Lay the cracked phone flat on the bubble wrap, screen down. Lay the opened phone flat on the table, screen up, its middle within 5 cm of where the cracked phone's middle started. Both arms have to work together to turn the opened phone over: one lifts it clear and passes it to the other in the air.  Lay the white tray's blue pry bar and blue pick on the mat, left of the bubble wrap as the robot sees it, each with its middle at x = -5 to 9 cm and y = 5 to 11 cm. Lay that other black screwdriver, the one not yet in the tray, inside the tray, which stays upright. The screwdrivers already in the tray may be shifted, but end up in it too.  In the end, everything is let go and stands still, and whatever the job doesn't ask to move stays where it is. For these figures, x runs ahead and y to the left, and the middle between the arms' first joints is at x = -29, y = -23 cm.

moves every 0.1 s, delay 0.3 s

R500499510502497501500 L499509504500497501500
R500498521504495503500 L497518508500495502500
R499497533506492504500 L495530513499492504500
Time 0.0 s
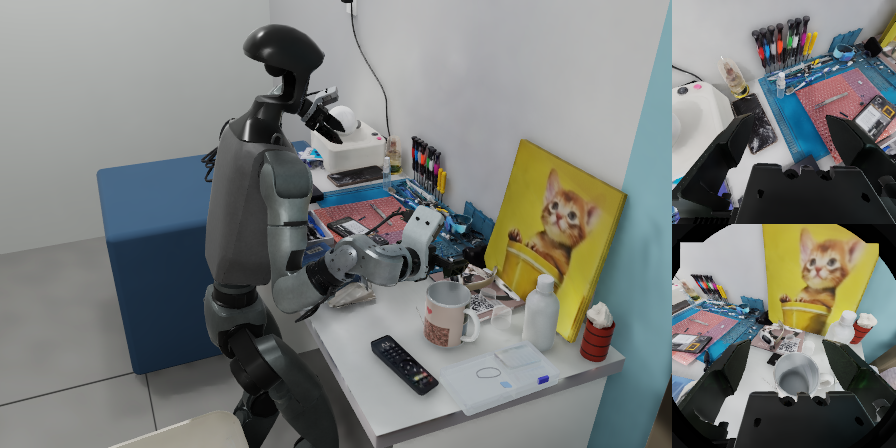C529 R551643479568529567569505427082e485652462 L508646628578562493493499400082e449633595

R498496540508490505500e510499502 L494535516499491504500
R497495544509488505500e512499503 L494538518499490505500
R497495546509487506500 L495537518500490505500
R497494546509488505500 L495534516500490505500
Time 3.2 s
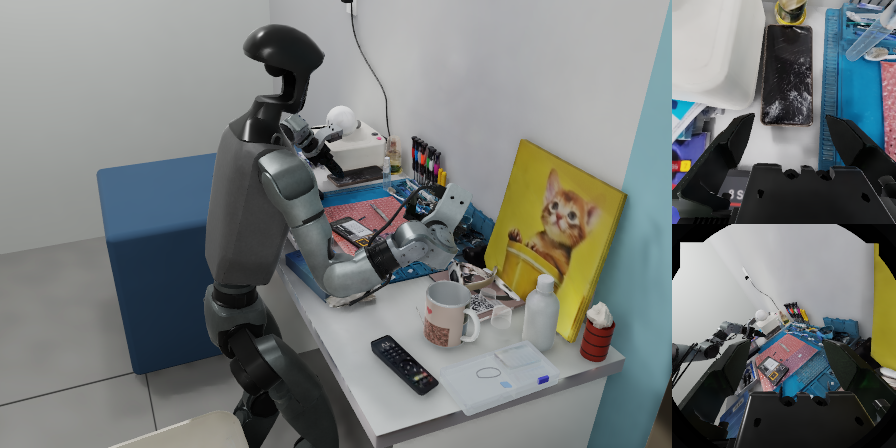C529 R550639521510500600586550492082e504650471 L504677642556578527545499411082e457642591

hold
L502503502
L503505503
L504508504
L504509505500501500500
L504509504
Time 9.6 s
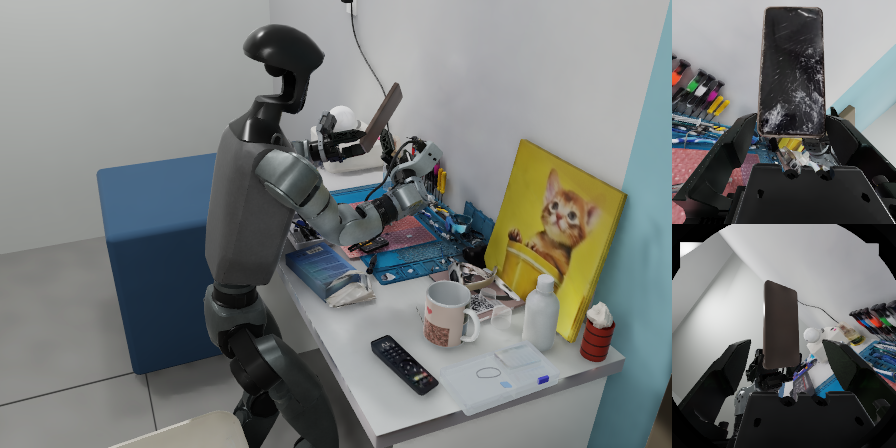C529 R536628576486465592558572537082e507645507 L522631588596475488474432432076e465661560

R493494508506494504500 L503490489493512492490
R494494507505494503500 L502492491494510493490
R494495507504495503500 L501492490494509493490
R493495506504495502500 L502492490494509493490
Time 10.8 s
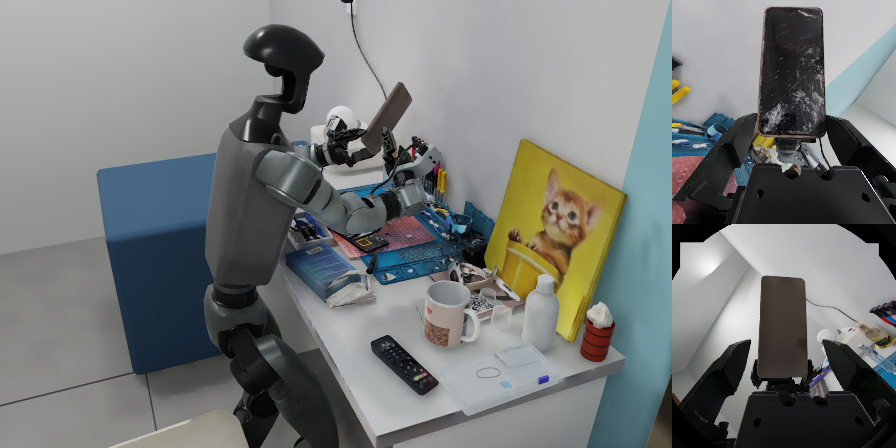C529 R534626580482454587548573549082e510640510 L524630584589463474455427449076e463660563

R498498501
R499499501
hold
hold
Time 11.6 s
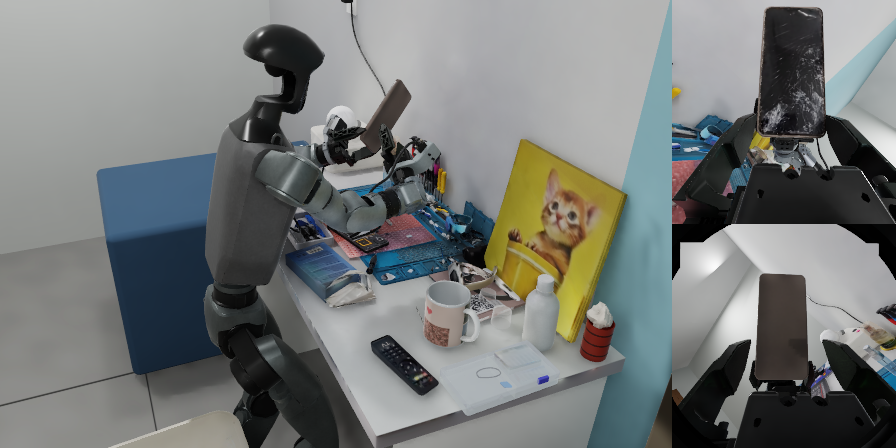C529 R534625581480454586548572550082e509640511 L524629583588461473453427450076e463661563

R491497506500500501500
R490497506
R491498507
R492498506500500500500
R494500506
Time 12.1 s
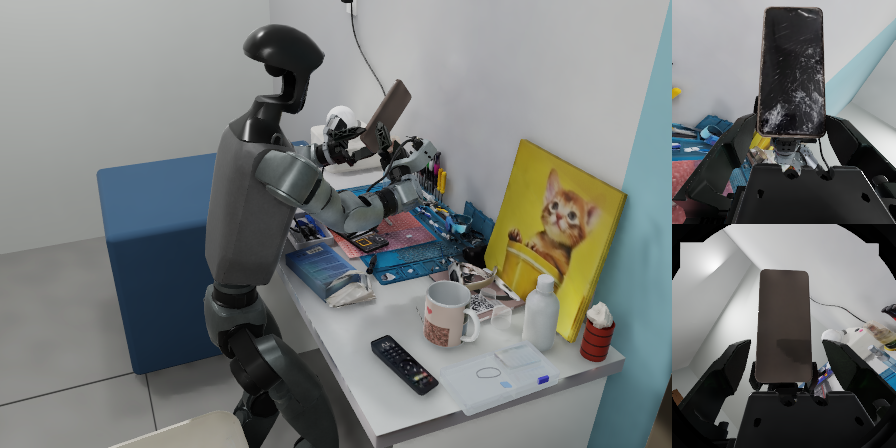C529 R531624583480453586547572550082e508640512 L524629583588461473453427450076e463661563

R494500506
R495501506
R494501507
R495502506
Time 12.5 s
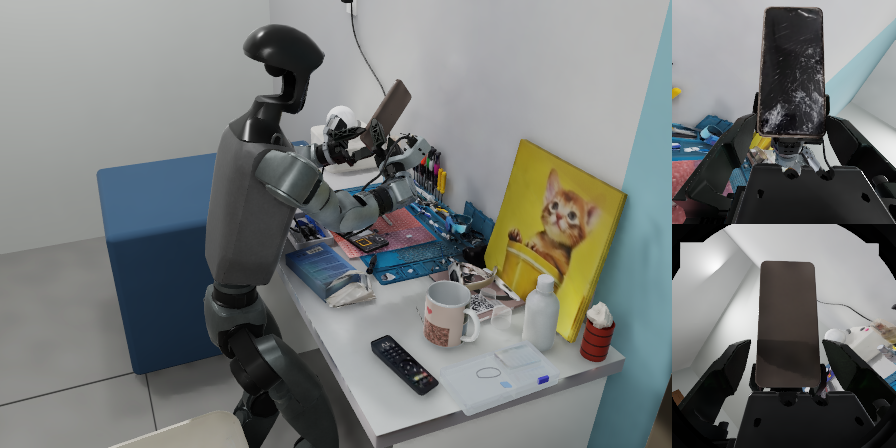C529 R528623585480452586547572551082e506641513 L524629583588461473453427450076e463661563

R495502505
R497503504499500499475
R498503502499500499475
R499503501499499500482
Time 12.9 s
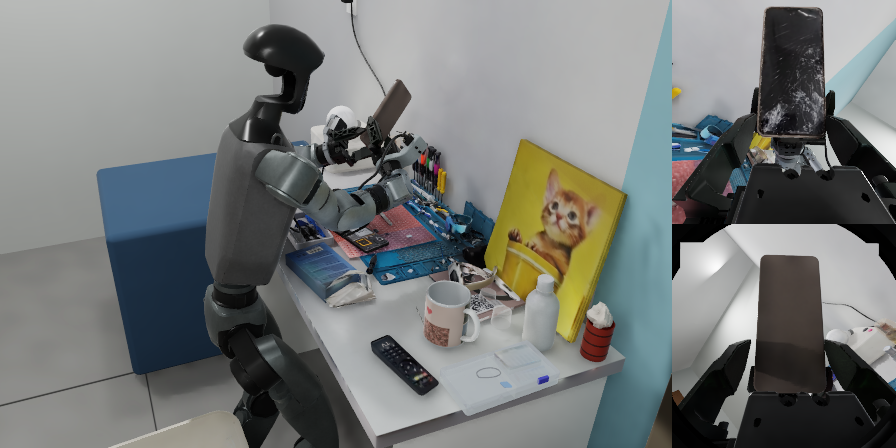C529 R527623586480452585547572551082e505641514 L524629583588461473453427450076e463661563

R499502501499500500482
R499502501499500500482
R499502500
R499502500
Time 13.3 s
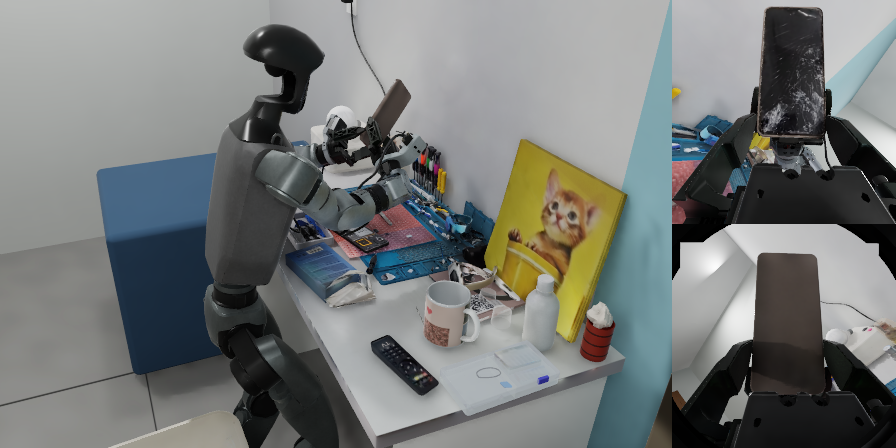C529 R527623587480452586547572551076e505641514 L524628583588461473453427450076e463661563

R499502500
hold
hold
hold
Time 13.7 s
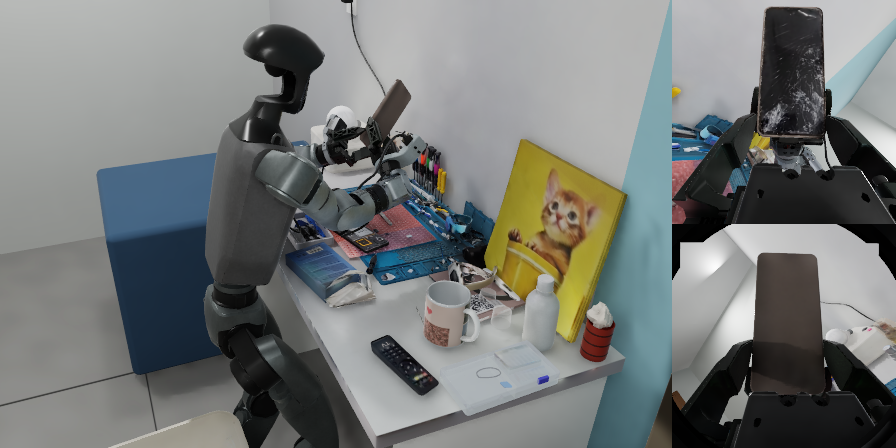C529 R527623587481452586547572551076e505641514 L524629583588461473453427450076e463661563

hold
L501500501500500500514
L501500501500500500507
L500500501500500500506
R499498500
R499497500
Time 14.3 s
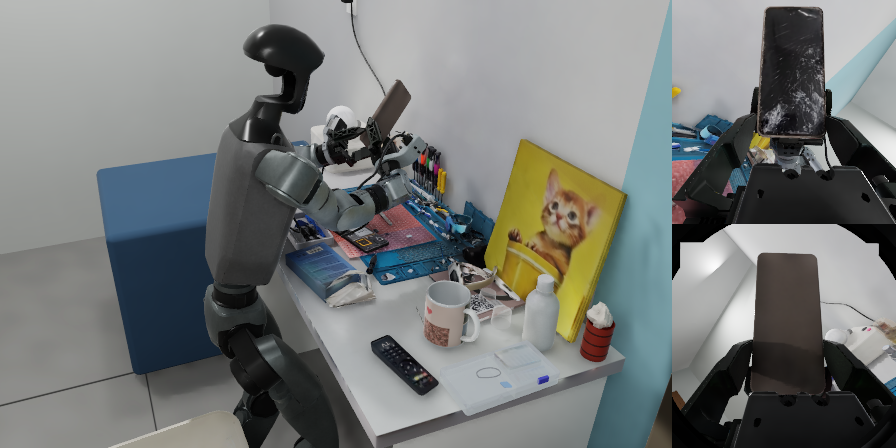C529 R527624587481454587548573549076e505641514 L524629584588461474453427450080e463661563

R499497500
R503499494500499498490 L494501505501501501500
R508501487498498497490 L488502510
R510503481493498492490 L486508510505503503500
R512504477490498487490 L486515507508505505500
R509506476487497484490 L491525501514507509500e472492519
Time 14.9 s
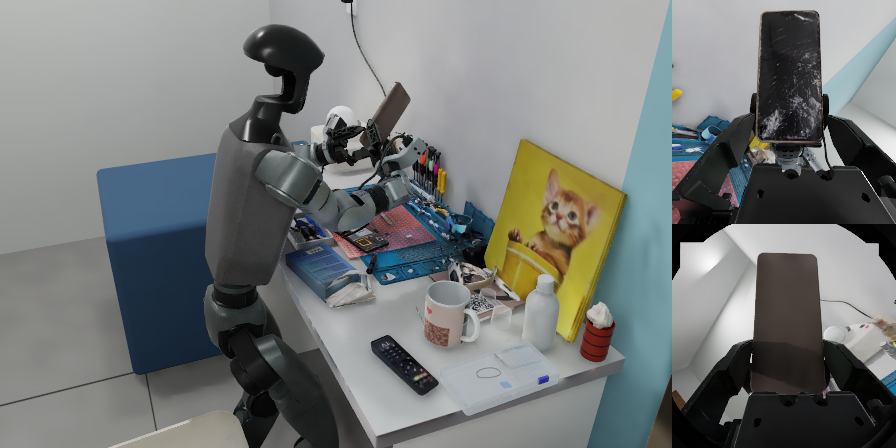C529 R526625586478456587547574549076e506641512 L523628585588462472452428449081e461660565

R506508478486496483490 L495530495516508510500
R505506478486496482490 L497532493518508510500
R505506478486496482490 L497531492518508510500
R506506477486497482490 L496532494519508510500
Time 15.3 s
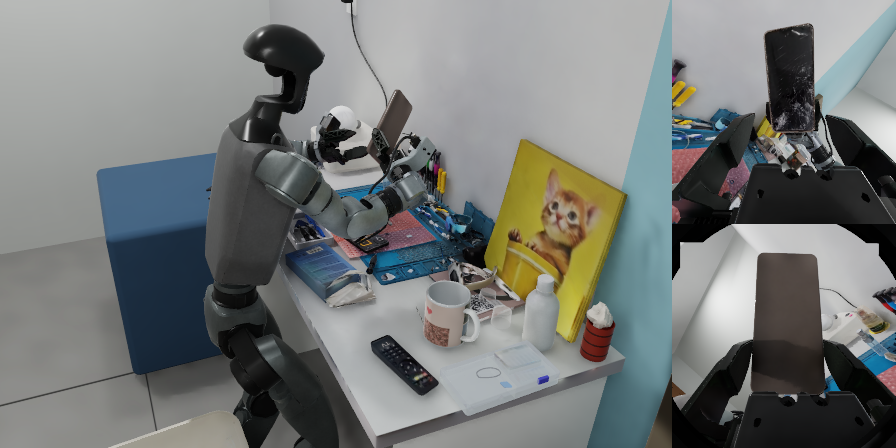C529 R530629578469474591556573540076e511641507 L519634586588473460453433443081e454658572

R506506478485497482490 L495533494519508510500
R507505478485496481490 L495533494519508510500
R508505478486496481490 L495533494519508511500
R509506477486497482490 L494532495519508510500
